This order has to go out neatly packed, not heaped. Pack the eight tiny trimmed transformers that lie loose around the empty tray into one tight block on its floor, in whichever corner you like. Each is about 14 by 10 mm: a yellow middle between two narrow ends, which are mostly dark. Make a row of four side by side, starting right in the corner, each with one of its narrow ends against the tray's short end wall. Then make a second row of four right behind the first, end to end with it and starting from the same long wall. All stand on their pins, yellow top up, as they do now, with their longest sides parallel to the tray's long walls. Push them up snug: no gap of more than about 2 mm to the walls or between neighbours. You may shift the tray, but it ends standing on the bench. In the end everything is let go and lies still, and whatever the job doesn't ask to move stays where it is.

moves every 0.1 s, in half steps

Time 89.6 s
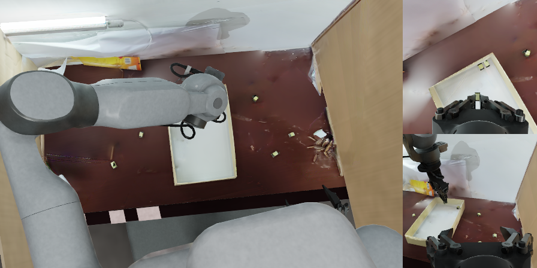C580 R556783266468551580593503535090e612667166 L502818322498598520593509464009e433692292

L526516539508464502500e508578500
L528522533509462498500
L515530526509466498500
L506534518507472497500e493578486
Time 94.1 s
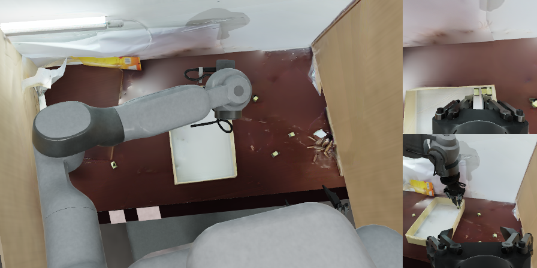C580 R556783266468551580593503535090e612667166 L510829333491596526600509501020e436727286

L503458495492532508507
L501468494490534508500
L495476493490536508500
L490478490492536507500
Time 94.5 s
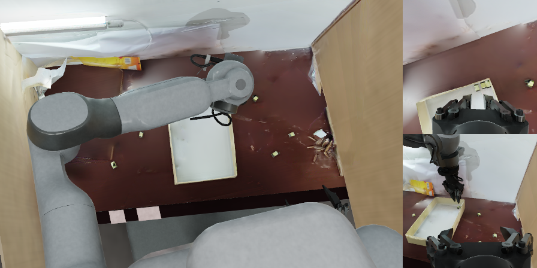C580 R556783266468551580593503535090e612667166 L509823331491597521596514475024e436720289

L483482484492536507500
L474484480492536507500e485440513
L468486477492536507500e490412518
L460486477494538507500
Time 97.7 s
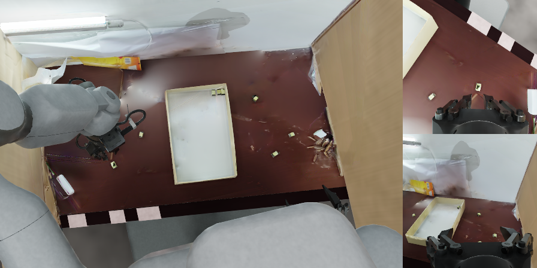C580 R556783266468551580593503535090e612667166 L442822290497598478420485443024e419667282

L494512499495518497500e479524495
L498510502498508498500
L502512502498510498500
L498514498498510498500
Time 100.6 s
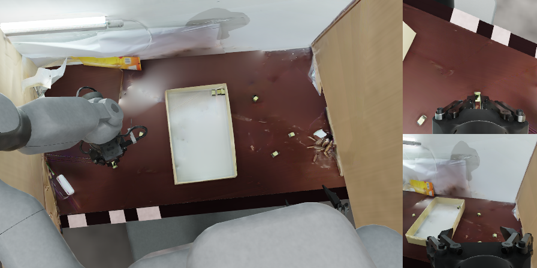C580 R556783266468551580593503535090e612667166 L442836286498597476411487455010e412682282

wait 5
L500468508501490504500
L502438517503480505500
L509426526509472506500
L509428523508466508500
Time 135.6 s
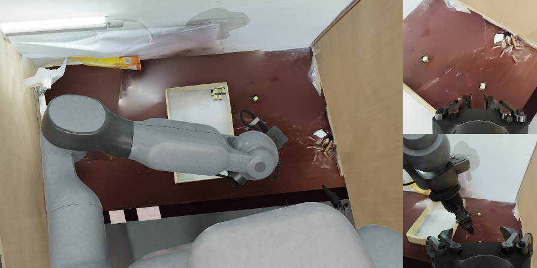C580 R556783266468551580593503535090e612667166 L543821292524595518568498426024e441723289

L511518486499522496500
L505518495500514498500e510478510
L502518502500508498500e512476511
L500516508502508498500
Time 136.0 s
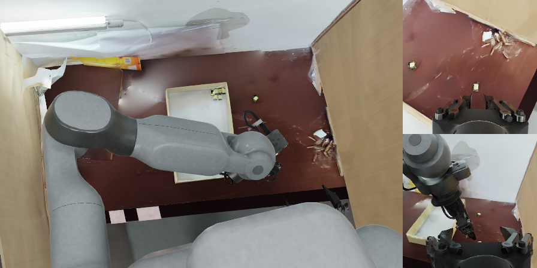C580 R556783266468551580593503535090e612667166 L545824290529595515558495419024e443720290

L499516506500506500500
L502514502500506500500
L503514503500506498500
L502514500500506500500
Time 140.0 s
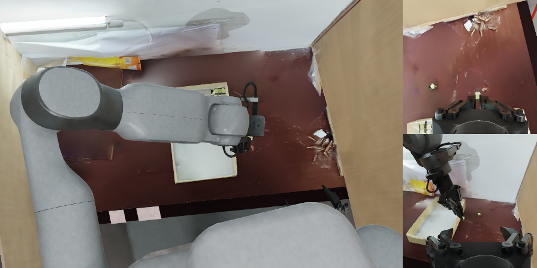C580 R556783266468551580593503535090e612667166 L530816302529595505493508401009e442689295

L454496543507536506500
L456498544507536506500
L460500544507536506500
L460502542507536508500e492496498
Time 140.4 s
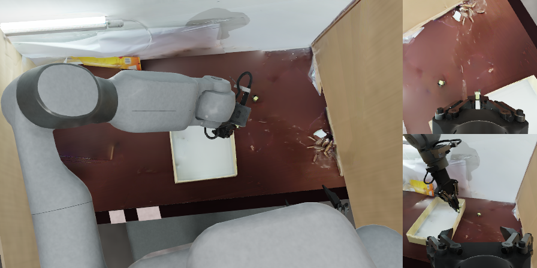C580 R556783266468551580593503535090e612667166 L521816310526596502464512407009e442683294

L464502543505534507500e492502498
L468502544503534507500
L468504544504536509500
L469506547504536509500e496522501
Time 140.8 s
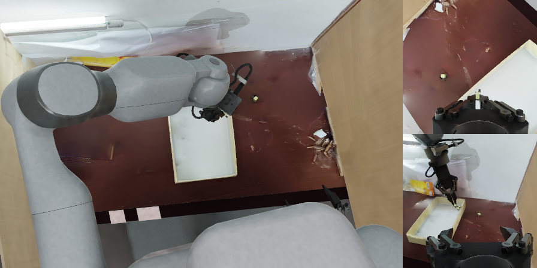C580 R556783266468551580593503535090e612667166 L514817318520598498439511421009e442683294

L476508542502534509500e491534502
L476510542500534508500
L479508540498534508500
L479510540500534508500e498546502
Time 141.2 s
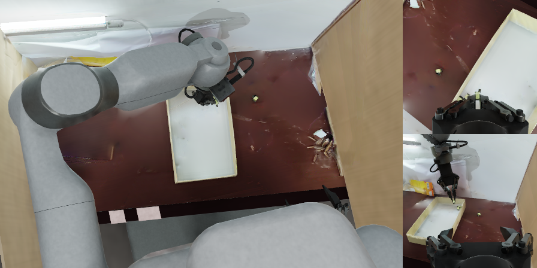C580 R556783266468551580593503535090e612667166 L510818325513599494422507438009e442689295

L482514537499536506500e494554499
L485518530497536505500
L486518528499534506500
L493524515497536503500
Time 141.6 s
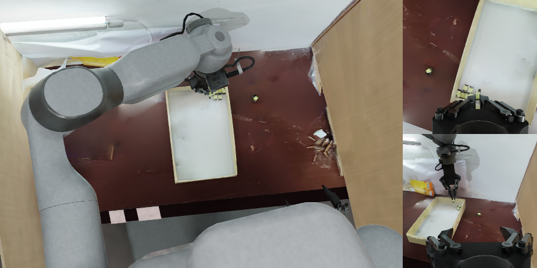C580 R556783266468551580593503535090e612667166 L506822331505599490406501466009e442700294

L497528505496534501500e498562491
L500520500496518499500
L502516498498508498500
L498514502500510500500
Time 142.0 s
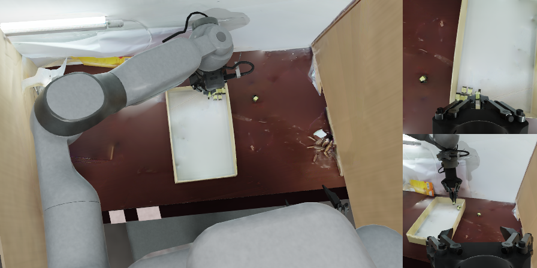C580 R556783266468551580593503535090e612667166 L506826332503599487402501480009e442708293

L498516498498510502500e496538491
L503516497498508500500e494542490
L505516495498506498500
L498514498498508500500
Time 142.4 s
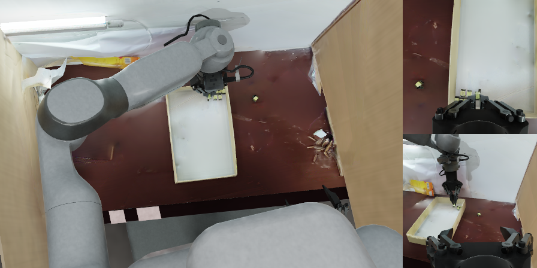C580 R556783266468551580593503535090e612667166 L506830331502599486401500487009e442713292

L500510498498506500500
L500506500e495522493
Le493520492
hold
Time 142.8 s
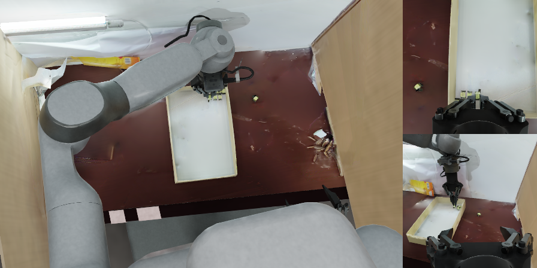C580 R556783266468551580593503535090e612667166 L506831331502599486401501488009e442716291

hold
hold
hold
hold
L502508498
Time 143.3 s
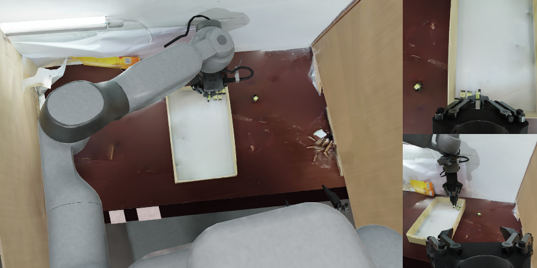C580 R556783266468551580593503535090e612667166 L506831331502599486401500488009e442717291

L503516495
L506514493
L507510497e502524492
L508506502e502528492
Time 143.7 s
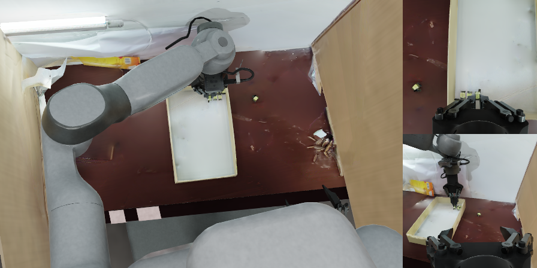C580 R556783266468551580593503535090e612667166 L506833331502599486401500489009e443719291

L513506499
L514502501
L512500501
L513502499
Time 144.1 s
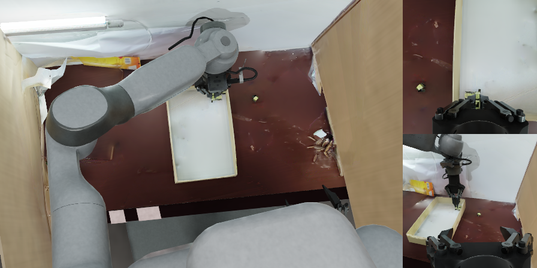C580 R556783266468551580593503535090e612667166 L508833331502599486401501488009e444721290

L515502499
L513502495
L511502496500500498506
L502502500500502500506
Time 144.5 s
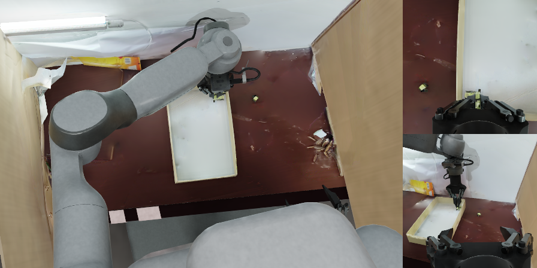C580 R556783266468551580593503535090e612667166 L510833331502599486401500489011e444726289

L502502498
hold
hold
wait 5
L502484502
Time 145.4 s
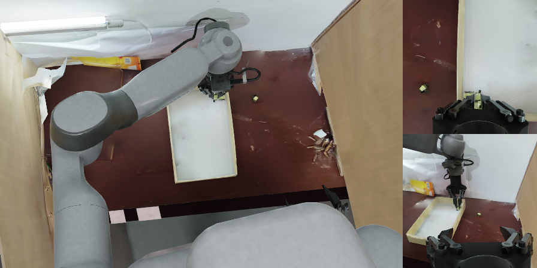C580 R556783266468551580593503535090e612667166 L510833331502599485401500489014e444726288

L501470504
L500450508504488501511
L495442511504476501511
L503448507504470499507
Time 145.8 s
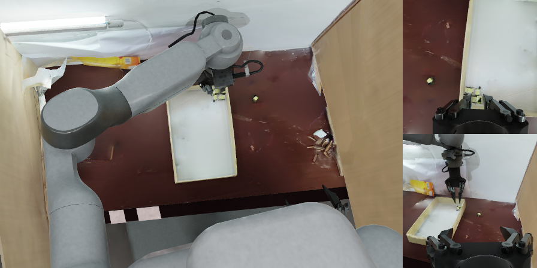C580 R556783266468551580593503535090e612667166 L510824333503599488403500477023e441722289

L505456505504466499500
L513468495503464497500e483476504
L522474495501464494500e487478505
L523482491499466494500
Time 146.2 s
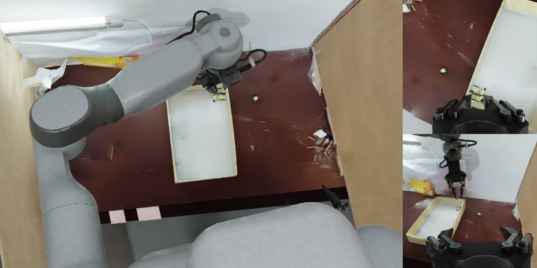C580 R556783266468551580593503535090e612667166 L513818332508599491412503452024e438720289

L525486487498464491500
L530488484496464489500
L534490483494466489500
L534492483492466490500e495502497
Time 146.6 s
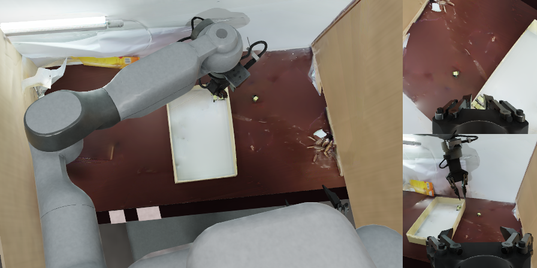C580 R556783266468551580593503535090e612667166 L520816329518598490429506430024e436722288

L535494481492466490500e495502497
L532494485494466490500
L535494481492466490500
L532496483490466490500
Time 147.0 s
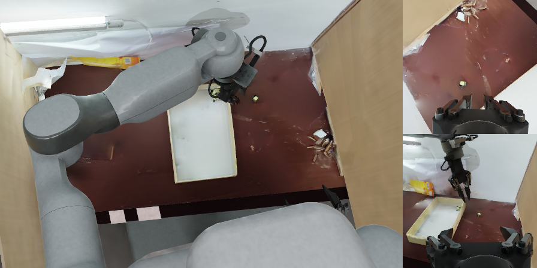C580 R556783266468551580593503535090e612667166 L527814325526596491449506414024e435725287

L532496485490466490500
L528500486491464494500
L528500486491464494500
L525498487491464494500
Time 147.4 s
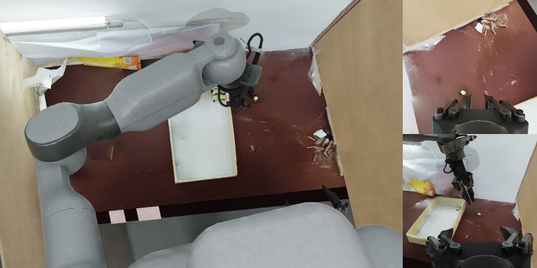C580 R556783266468551580593503535090e612667166 L532814323533594492474501403024e435728285

L521500490493464496500e493468513
L518502494494464499500e503378550
L501504504497466505500
L492510508498462508500e529368543
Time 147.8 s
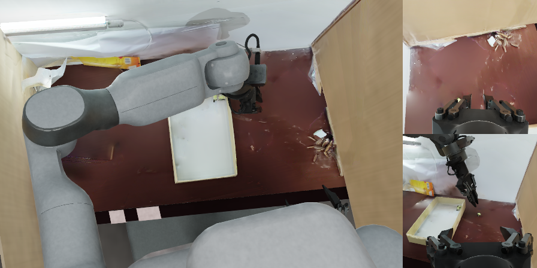C580 R556783266468551580593503535090e612667166 L538814320538592496500496400024e436714290

L486514509498460508500e532398530
L484512509500460510500e529428519
L486512509502464511500
L490510506503466507500
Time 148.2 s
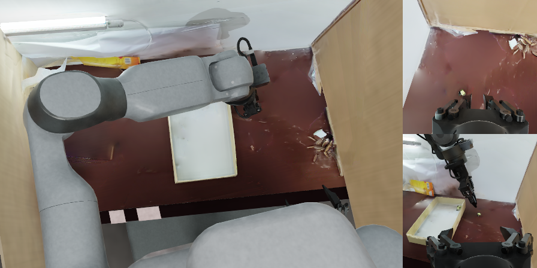C580 R556783266468551580593503535090e612667166 L537816322533594506529496405024e442701294

L490512506503466507500
L489512506503466507500
L490512506503466505500
L493514505503464503500
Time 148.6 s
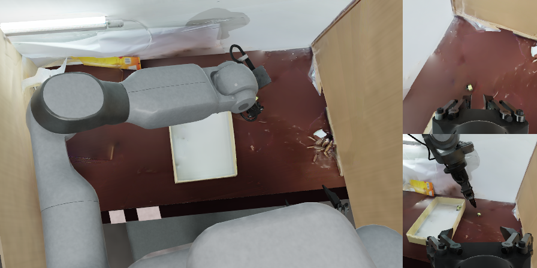C580 R556783266468551580593503535090e612667166 L535819325526595517554500416024e442703294

L495514505502464500500e502516498
L497516505502464498500e506512499
L491516512506464501500
L497520503502476498500
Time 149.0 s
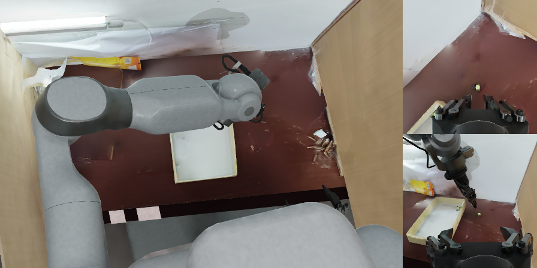C580 R556783266468551580593503535090e612667166 L534822327521594526574502432024e443708294

L504520499498490498500
L501518504500494498500
L500514508500494498500
L499514506500494500500
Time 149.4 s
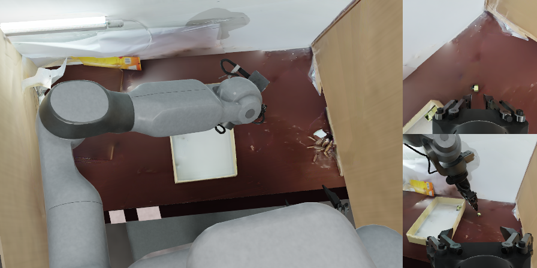C580 R556783266468551580593503535090e612667166 L535825327522594527577501436024e443712293

L498514508500494500500
L501514504500494498500
L501506504
hold
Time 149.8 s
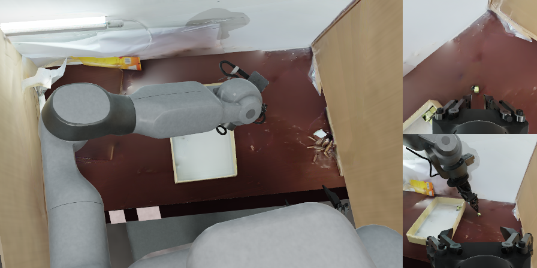C580 R556783266468551580593503535090e612667166 L535827327522594527578500438024e443714292

L497500503
L497500503
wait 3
L503512507
L508522512500498500500
L510526508
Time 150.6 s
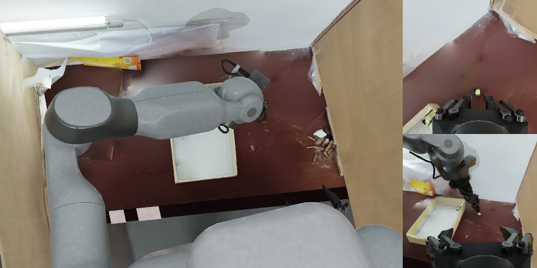C580 R556783266468551580593503535090e612667166 L536830329521594528579501438024e444719291

L508520508498496500500
L505516505
L503514505
L503514503
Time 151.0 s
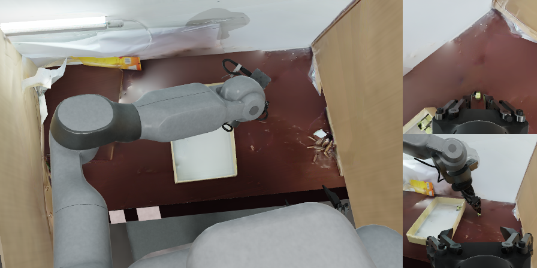C580 R556783266468551580593503535090e612667166 L537833331521594528580500440024e444726289

L503514503
L504516501
L504510501
L502504498500500500483
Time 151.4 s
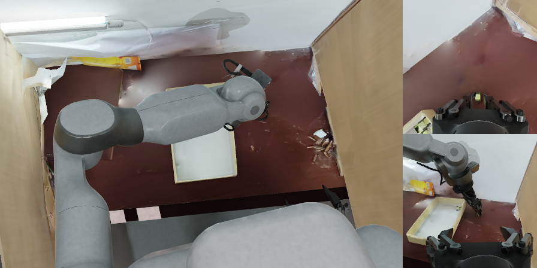C580 R556783266468551580593503535090e612667166 L537835331521594528580500440024e445730287

L500500500500500500483
L500500498500500500490
hold
hold
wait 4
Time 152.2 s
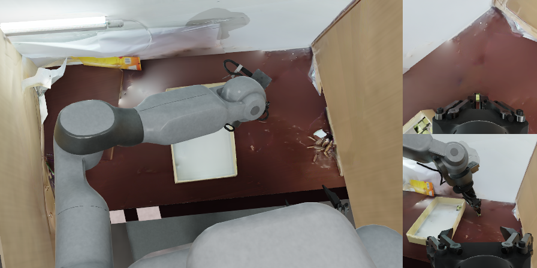C580 R556783266468551580593503535090e612667166 L538835331521594528580500440008e444729287

hold
L493474492500496500500
L487446485500492502500
L475424494493488503500e475442519
L461416502485486505500e478420526
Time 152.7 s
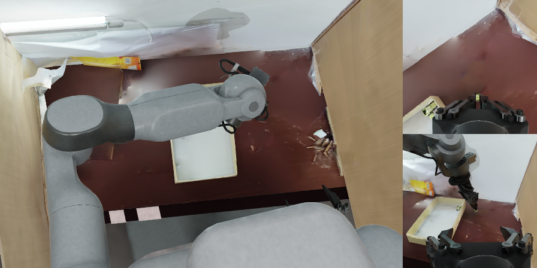C580 R556783266468551580593503535090e612667166 L533825328517596524584499446008e441723289

L442438530486486509500
L440466538484488509500
L443482535484488507500e515404526
L441490528496480509500e505430515
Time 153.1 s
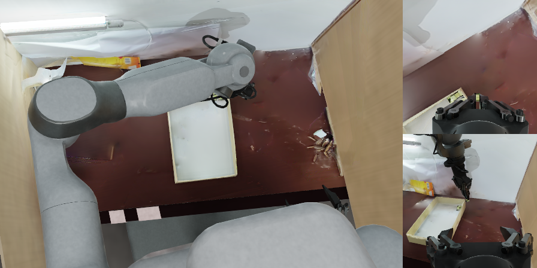C580 R556783266468551580593503535090e612667166 L522818333510598514590497456008e440709293

L438502511504472511500
L452516483508470508500
L465518474513470507500
L474524460513474505500
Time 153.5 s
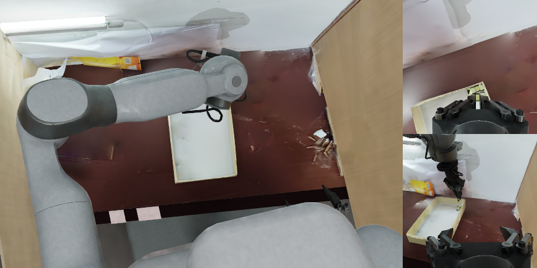C580 R556783266468551580593503535090e612667166 L513820333501598522597505475008e436707292

L476524462514474503500e470552479
L476526468514474503500e473564476
L488526473511476498500
L494516482508484500500
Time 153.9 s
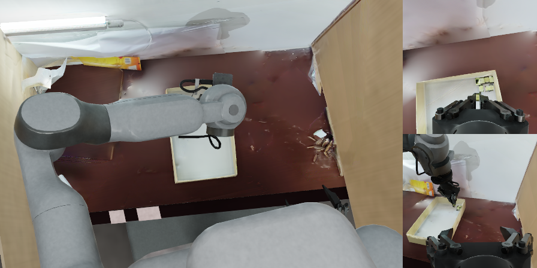C580 R556783266468551580593503535090e612667166 L508825327493594532600508497008e432718288

L493516494504490501500
L498518502502494500500e502528490
L499518506502494500500e502530490
L499516504500494500500
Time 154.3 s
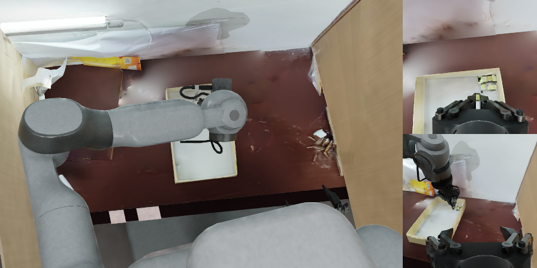C580 R556783266468551580593503535090e612667166 L507828327491594533600508502008e432722286

L496514507502494500500
L498512508
L499512504502496502500
L501508504e503516495
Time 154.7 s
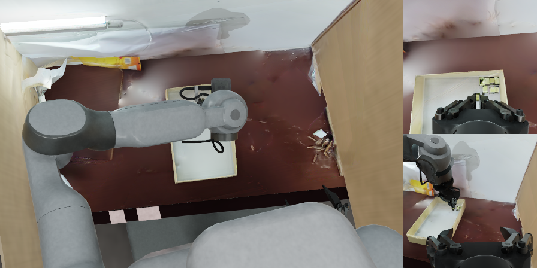C580 R556783266468551580593503535090e612667166 L507831328489593534599509506008e433724286

L502502502e499512494
hold
hold
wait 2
L498506510
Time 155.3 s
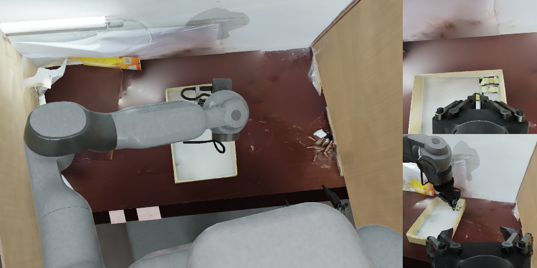C580 R556783266468551580593503535090e612667166 L507831328489593534599509506008e433726286

L496508518
L500510516
L503508513
L503506507e499516494
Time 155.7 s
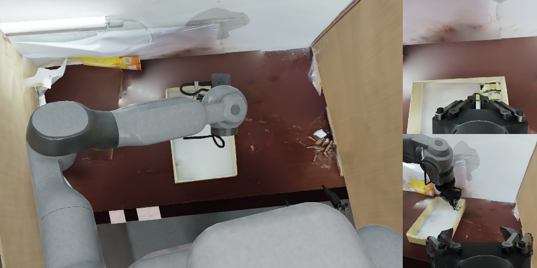C580 R556783266468551580593503535090e612667166 L506832331489593534599510506008e434726286

L503506503e498518491
L504508501
L507504504
L514500503
